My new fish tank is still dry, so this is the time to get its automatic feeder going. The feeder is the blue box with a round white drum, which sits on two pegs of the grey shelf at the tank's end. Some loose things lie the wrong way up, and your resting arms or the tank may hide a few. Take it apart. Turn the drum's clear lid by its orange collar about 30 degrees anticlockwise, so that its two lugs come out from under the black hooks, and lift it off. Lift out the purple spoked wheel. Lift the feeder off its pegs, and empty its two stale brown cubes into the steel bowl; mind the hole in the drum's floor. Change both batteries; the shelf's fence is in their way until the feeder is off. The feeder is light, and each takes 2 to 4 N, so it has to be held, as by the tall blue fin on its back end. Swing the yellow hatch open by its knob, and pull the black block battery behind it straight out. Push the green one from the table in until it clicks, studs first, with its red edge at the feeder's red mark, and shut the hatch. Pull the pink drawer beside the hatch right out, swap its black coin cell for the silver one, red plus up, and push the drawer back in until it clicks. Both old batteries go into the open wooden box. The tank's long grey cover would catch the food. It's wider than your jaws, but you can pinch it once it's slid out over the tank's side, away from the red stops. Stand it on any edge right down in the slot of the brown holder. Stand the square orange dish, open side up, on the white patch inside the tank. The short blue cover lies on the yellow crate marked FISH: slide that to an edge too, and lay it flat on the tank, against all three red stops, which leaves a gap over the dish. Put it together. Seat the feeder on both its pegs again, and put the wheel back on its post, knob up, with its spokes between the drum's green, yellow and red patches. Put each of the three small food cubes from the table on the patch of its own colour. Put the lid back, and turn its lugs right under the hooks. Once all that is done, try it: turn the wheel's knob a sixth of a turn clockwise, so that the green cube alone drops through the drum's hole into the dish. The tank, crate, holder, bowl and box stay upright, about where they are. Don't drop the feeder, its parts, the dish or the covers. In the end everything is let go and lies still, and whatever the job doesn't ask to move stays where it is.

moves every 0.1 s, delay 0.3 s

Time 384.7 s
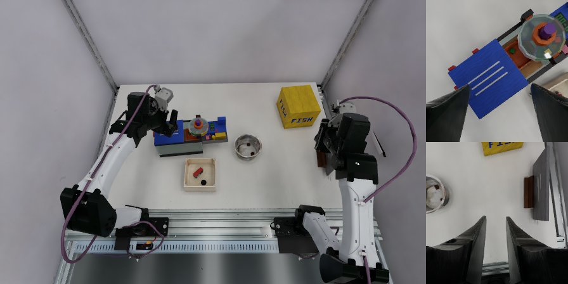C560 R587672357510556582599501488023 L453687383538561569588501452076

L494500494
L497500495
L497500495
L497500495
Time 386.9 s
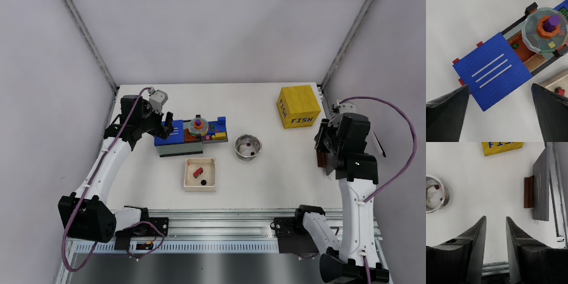C560 R587672357510556582599501488023 L450687381538560570588500452077

done
